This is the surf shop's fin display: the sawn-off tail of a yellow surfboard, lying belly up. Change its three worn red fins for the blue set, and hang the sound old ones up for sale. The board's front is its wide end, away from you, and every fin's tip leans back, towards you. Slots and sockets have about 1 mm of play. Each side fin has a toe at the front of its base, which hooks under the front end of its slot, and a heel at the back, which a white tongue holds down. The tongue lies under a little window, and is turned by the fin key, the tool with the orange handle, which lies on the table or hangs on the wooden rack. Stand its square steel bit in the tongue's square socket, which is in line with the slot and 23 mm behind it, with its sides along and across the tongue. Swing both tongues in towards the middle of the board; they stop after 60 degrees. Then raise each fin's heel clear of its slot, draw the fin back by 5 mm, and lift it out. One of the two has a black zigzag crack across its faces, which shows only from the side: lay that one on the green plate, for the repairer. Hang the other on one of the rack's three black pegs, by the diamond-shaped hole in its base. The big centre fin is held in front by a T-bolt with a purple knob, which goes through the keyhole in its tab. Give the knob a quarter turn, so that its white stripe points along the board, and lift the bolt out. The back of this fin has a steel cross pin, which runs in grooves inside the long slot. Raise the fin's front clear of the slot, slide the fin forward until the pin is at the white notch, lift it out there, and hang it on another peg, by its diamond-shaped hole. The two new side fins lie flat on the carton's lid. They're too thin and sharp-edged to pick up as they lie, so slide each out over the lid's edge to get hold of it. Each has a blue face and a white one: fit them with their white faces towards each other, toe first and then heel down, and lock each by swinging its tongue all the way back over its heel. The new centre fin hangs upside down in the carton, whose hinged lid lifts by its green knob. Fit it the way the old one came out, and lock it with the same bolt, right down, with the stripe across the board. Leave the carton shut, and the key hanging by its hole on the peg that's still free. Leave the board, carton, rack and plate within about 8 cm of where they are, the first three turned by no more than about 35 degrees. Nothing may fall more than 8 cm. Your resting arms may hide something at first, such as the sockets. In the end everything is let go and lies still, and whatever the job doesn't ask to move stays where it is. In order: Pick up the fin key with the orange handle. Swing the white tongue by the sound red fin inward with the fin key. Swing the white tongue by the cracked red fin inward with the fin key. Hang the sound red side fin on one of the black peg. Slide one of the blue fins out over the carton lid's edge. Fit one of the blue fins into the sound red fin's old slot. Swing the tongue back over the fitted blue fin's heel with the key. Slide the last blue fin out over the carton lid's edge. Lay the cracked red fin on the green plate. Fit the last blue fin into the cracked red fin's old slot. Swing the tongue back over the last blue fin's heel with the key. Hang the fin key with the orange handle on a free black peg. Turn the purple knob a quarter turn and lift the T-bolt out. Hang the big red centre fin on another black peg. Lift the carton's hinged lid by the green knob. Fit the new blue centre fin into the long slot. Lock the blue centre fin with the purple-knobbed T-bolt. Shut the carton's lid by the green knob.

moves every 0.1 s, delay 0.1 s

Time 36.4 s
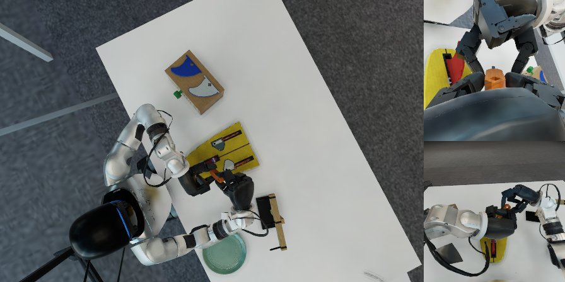C588 R507708229424549543497432573022e494723174 L503710232591527531503571430035e451699277

L499502499499501501505
L500501500500500500505
L500501500500500500505
L488497496500500500505
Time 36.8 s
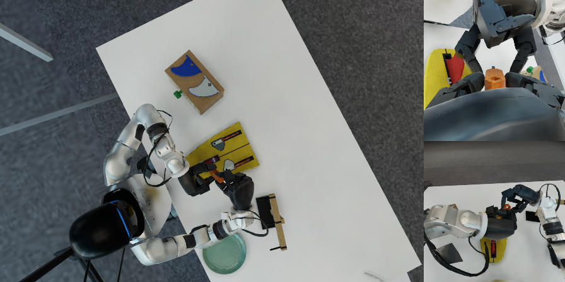C588 R507707229424549543497432573022e494723174 L503710231591528530501571430035e450699277

L475494492499500500505
L468490494497499501500
L469488501494496501500
L476485516490492501496
